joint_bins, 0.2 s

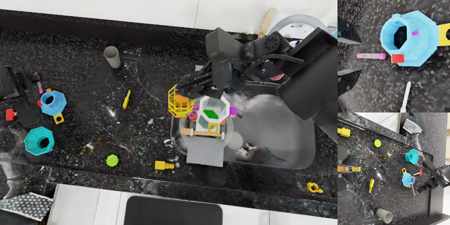R joints -54 -35 50 -115 -20 54 64, 411 44 298, -7 70 -71, 99 11 1, 7. L joints -36 66 -48 -69 -77 -34 -30, 485 578 61, 44 25 -86, -50 87 0, 47. Camera 160 48 884, 31 4 -95, 12 -99 0

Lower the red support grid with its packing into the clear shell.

132 114 119 124 124 125 132 0 128 128 128 128 128 128 128 113
